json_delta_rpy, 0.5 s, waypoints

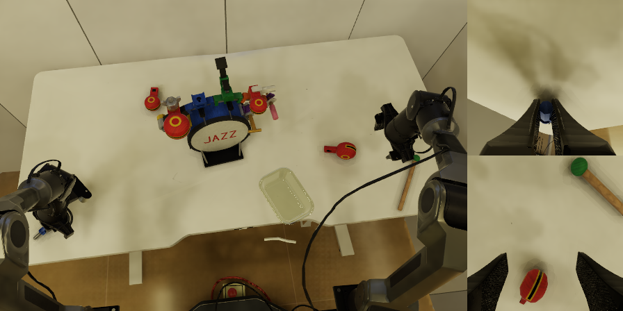R 371 -428 90, 17 -5 -98, -97 -17 -16, 73. L 239 435 17, -16 46 -87, -74 -64 -20, 12. Camera -7 -15 868, 43 -3 -90, -7 -100 -1

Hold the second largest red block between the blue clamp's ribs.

{"right": {"position": {"x": 8.9, "y": 32.1, "z": -1.4}, "rotation": {"roll": 8.6, "pitch": 2.9, "yaw": -9.6}, "grip": 0.74}, "left": {"position": {"x": -2.7, "y": -1.2, "z": -2.7}, "rotation": {"roll": -0.6, "pitch": 0.0, "yaw": 0.4}, "grip": 0.00}}
